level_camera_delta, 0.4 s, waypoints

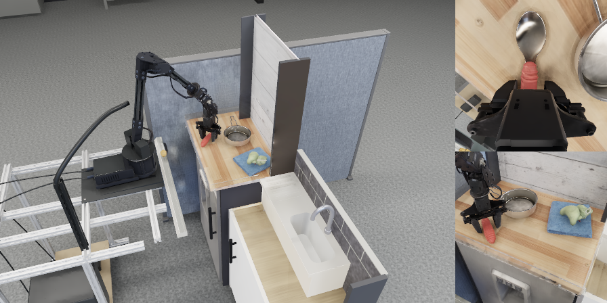R -75 863 1106, 1 100 0, 92 -1 -39, 38. Camera 878, 0 65 76, 100 1 0

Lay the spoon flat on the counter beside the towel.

R499501500500500500462
